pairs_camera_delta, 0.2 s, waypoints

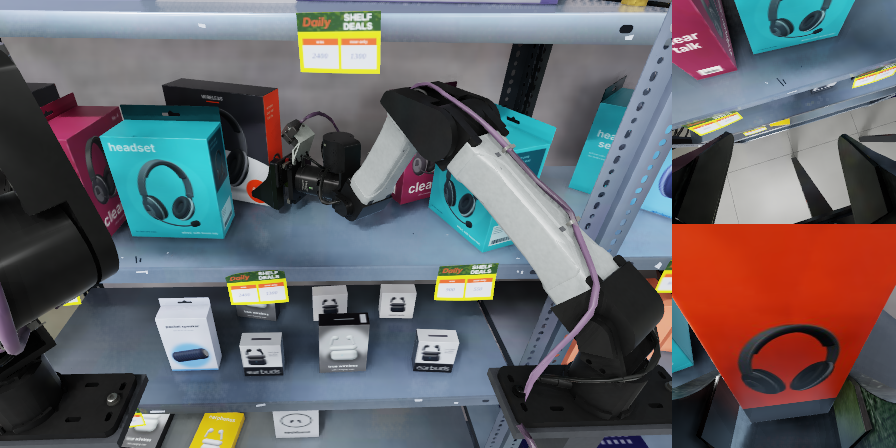R -148 -83 837, -90 -24 38, 44 -48 76, 66. L -362 -44 467, 23 -3 97, 96 16 -22, 86. Camera 424, 1 -84 -55

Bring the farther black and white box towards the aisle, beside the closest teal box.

R: position x=+17 y=+10 z=-28 rotation rx=+0.2 ry=+10.0 rz=+7.1 grip=-36 | L: position x=+0 y=+0 z=+0 grip=+1
